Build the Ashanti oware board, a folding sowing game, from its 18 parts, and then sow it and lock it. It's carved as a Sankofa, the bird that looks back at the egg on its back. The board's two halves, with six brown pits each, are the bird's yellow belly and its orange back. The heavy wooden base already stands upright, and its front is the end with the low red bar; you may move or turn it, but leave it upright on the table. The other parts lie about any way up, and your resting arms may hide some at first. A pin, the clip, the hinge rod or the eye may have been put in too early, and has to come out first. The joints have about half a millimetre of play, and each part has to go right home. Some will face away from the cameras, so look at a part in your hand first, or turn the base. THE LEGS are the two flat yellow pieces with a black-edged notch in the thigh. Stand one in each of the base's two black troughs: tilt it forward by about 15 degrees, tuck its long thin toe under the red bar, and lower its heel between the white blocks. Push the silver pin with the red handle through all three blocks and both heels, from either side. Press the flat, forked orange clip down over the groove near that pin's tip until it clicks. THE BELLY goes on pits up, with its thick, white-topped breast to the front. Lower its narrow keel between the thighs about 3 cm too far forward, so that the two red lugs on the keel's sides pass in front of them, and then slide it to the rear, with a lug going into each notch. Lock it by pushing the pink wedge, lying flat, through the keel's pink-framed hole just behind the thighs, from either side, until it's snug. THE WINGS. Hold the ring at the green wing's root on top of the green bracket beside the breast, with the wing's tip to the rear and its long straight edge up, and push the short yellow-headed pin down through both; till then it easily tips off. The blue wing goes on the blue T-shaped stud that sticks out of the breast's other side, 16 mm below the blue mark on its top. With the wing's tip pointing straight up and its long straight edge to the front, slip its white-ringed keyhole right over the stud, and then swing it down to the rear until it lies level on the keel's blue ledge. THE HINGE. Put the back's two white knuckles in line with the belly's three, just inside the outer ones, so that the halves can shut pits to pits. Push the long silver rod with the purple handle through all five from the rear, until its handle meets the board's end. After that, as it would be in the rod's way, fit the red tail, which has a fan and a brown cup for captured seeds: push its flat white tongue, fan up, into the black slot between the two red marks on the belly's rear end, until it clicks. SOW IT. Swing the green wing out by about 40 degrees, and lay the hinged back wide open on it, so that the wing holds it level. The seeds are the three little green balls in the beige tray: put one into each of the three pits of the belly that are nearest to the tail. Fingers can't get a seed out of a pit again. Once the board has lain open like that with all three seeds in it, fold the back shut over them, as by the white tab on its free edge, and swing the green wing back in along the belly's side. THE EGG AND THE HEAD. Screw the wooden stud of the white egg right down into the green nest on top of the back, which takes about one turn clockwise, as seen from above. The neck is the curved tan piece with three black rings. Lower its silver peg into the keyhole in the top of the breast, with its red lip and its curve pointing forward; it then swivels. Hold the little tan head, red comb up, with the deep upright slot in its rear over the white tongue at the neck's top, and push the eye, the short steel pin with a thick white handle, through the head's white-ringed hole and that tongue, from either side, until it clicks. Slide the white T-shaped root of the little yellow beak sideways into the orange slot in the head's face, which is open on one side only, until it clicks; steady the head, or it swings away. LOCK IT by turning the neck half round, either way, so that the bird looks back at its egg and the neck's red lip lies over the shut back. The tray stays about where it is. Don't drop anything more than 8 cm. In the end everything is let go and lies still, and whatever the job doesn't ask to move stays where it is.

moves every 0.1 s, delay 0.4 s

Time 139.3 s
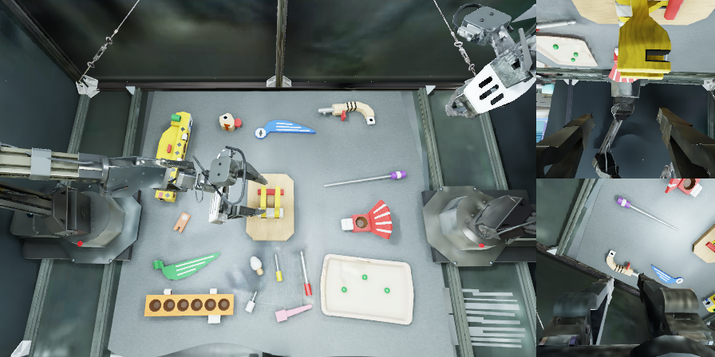C571 R580631329485597519415497448026 L499666295591540486512507599060

R463511488498504499500 L501461470497514493500
R464511487498505499500 L499463468497515494500
R465511486499504500500 L497465468498515495500
R467512483499504500500 L494466468499515497500
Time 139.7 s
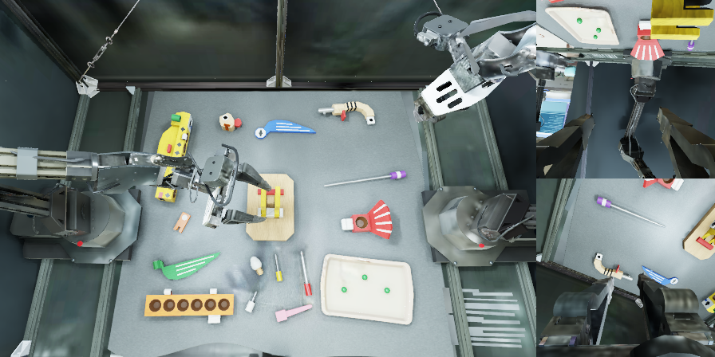C571 R569634327487598516412496453026 L500657288591533476522509597060

R468512482500504500500 L491468468499515499500
R469513481500504500500 L489470468500515499500
R471514479500504500500 L486473470501515501500
R472514477500504500500 L483476472501515502500
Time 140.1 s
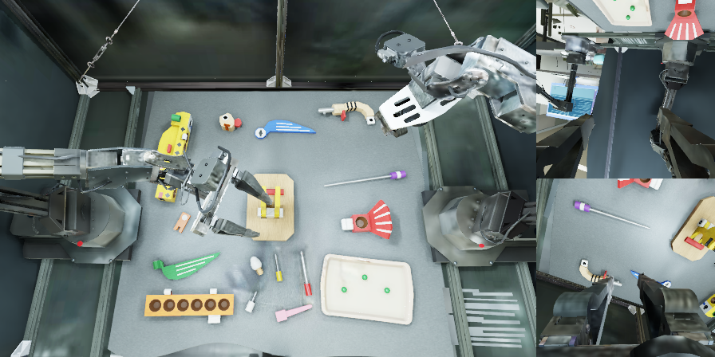C571 R556640321490599514409496458026 L498646278587528459538513591060

R473514477501504500500 L482478474502515503500
R475514476501504500500 L480483477503513505500
R476514474501503500500 L478485480504512507500
R477514474501503500500 L478486482505511507500
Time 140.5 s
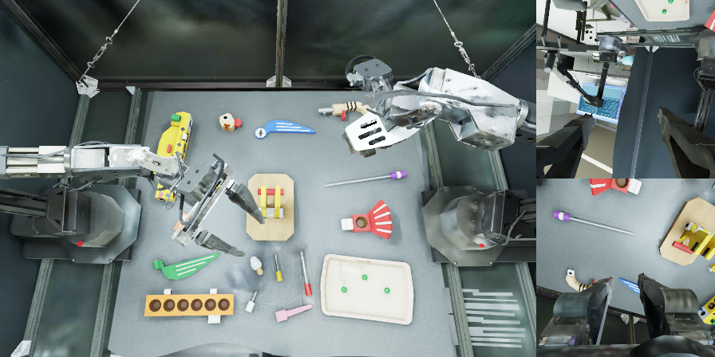C571 R546646314493599513407498463026 L492639268578530445553516583060

R479515473501503501500 L478489487506509508500
R481516472501504501500 L478491491507507509500
R482515472502504501500 L479493493507506509500
R484516471502503501500 L479493497508505509500
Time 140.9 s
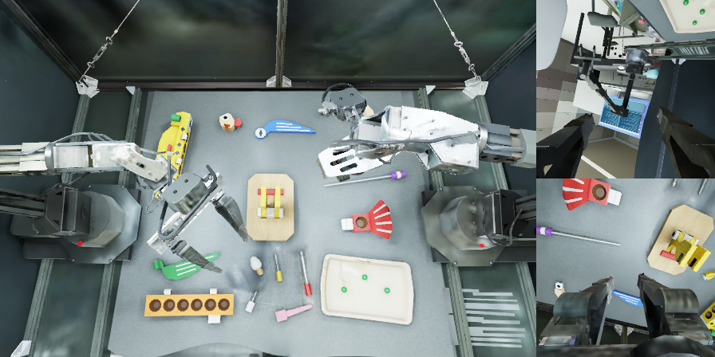C571 R536655303496599513405500468026 L482635261564541435563521575060

R485515470502503501500 L478495501509503511500
R487513474 L481495503508502510500
R489513473501502501500 L480495507510499510500
R489514472502503502500 L478496511511497511500
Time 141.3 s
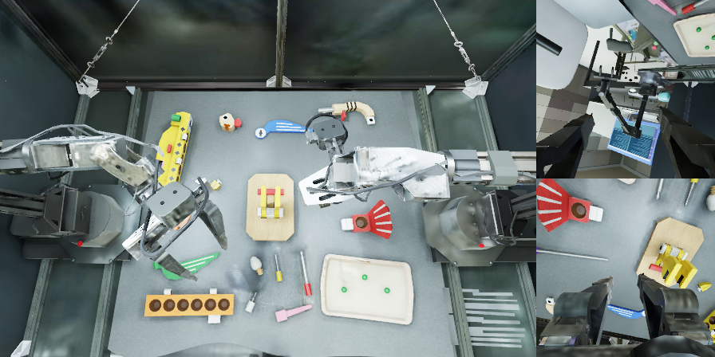C571 R529662292497599514404501473026 L473634260553555435564524573060

R493509480502502501500 L486495508508498507500
R494507482501501502500 L487496511508496508500
R495507483501502502500 L484496516510493510500
R495508482502502502500 L480494520512491511500
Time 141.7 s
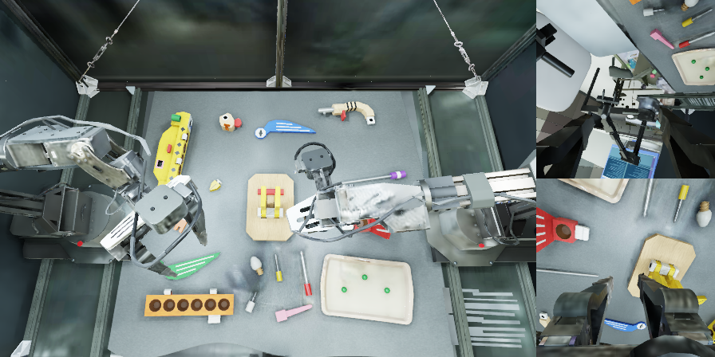C571 R526670282499599515403502476026 L465634263544570444558525577060

R497506483 L480493523513490510500
R498502488 L482494524512488509500
R498500493501501502500 L483493525512486508500
R498496498 L484493526511485507500
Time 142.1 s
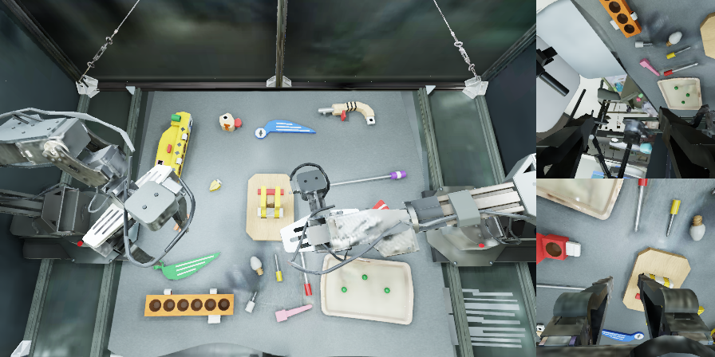C571 R524674276499599516403503478026 L458634268539580455548524584060

R499495501 L484492526511485506500
R499493502 L492494516507491503500
R499493503 L494494514506492502500
R499492502 L494495514506491502500
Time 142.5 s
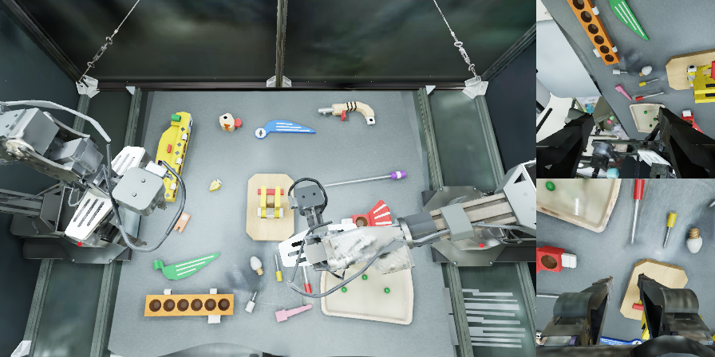C571 R523677272499599517403503478026 L450633278535590474529516594060

R500492503 L496495511505492502500
R500493501 L497496510505493501500
R500494501 L498497509504494501500
R500495501 L498497508504495501500
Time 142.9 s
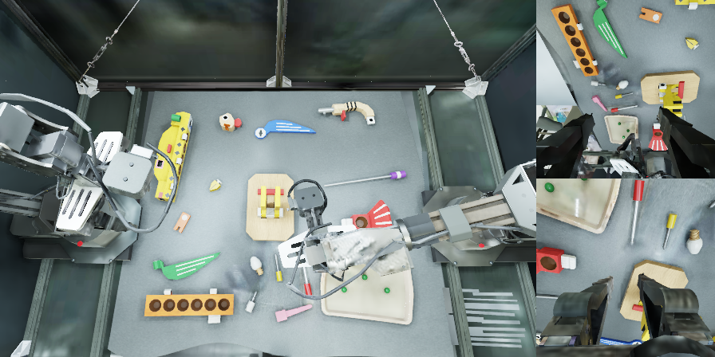C571 R523677272499598517403503478026 L444632285532594488513508599060

R500496500 L500499505503496501500
R500498500 L502500503502497500500
L503502503
L502505503501498500500
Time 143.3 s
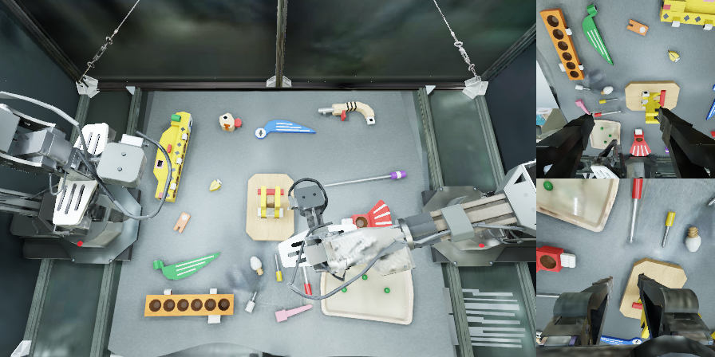C571 R523676272498598518402502478026 L442632288531595494506504600060

L502507504502497501500
L502507504502497501500
L504505502
L505503500
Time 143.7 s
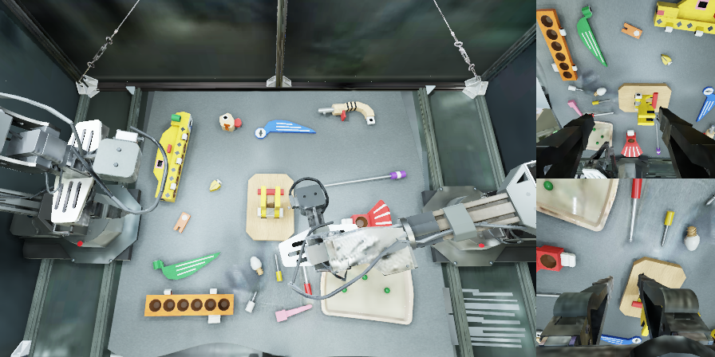C571 R523676272497598518402501478026 L440632289531595497502502600060

L505502499
L506502499
L505502499
L505502499
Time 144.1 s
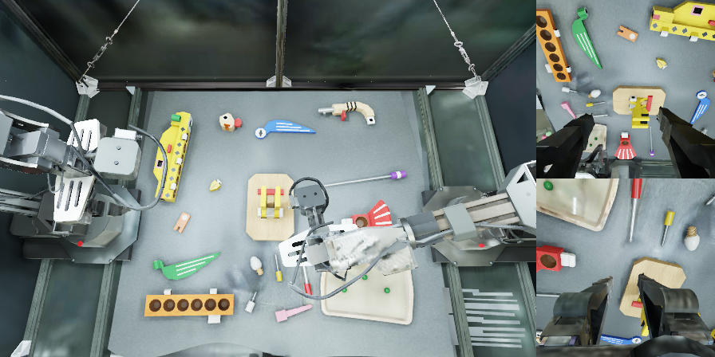C571 R523676272497598518402501478026 L440633290531595499500501600060

L505502499
L504501499
hold
hold
hold
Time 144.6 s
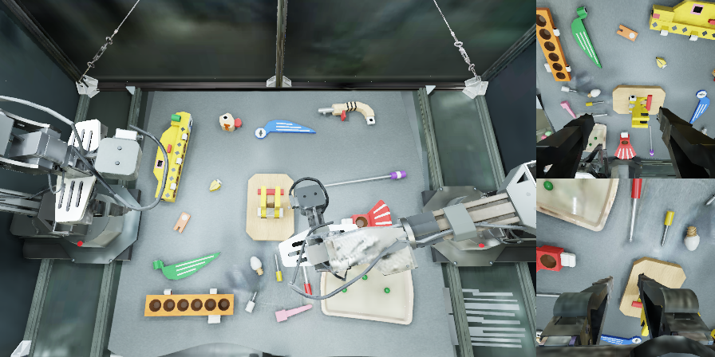C571 R523676272497598518402501478026 L440634290531595499500501600060

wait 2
R500503495
R499505492500501500500
R498512484
R498518479501501499500
R499525472502501499500
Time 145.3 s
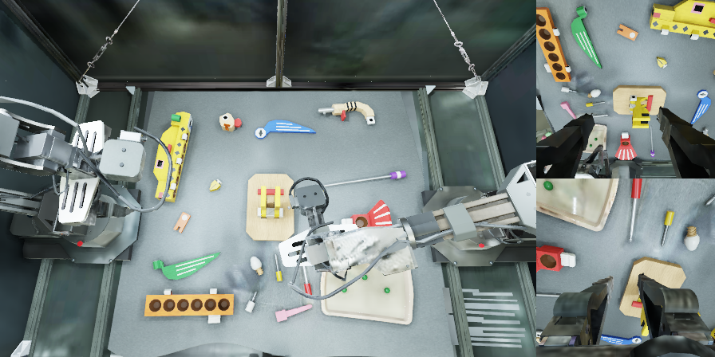C571 R523676272497598518402501479026 L441634290530595499500501600060

R500530469502502499500
R501523477
R502525478
R503529477502501499500
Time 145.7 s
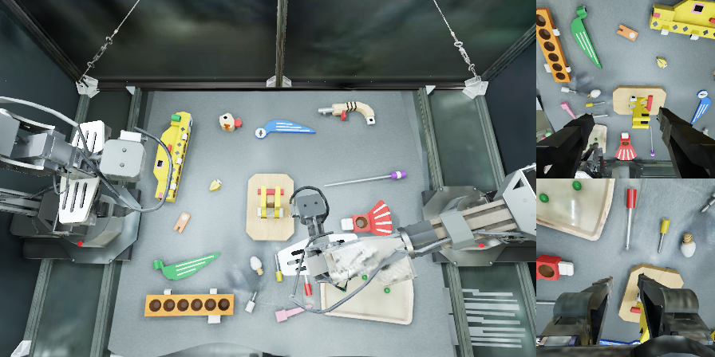C571 R522679266497598518402500481026 L441634290530595499500501600060

R504527479
R507528479
R508531480502501498500
R509535483502501498500
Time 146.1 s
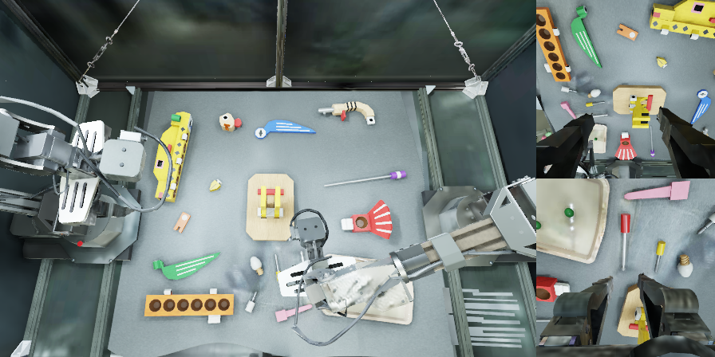C571 R522686257496598519401499484026 L441634290530595499500501600060

R510534485502500498500
R508525493502500497500
R507523501502500497500
R505524505502500497500
